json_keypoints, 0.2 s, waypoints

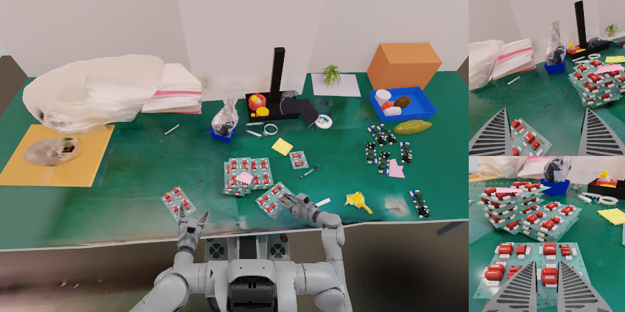R 479 -195 57, 65 53 -55, 63 -77 0, 35. L 362 251 197, 93 -1 -36, -12 -96 -26, 119. Camera -158 26 1384, 57 3 -82, 1 -100 -3
{"right": {"points": [401.4, -258.8, 122.7, 461.8, -173.8, 57.2, 496.6, -216.5, 57.2]}, "left": {"points": [249.9, 252.8, 240.9, 353.7, 184.7, 179.1, 369.8, 317.8, 215.8]}}

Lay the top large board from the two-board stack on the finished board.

{"right": {"points": [403.1, -260.0, 118.7, 465.9, -177.8, 53.1, 496.8, -216.1, 53.1]}}
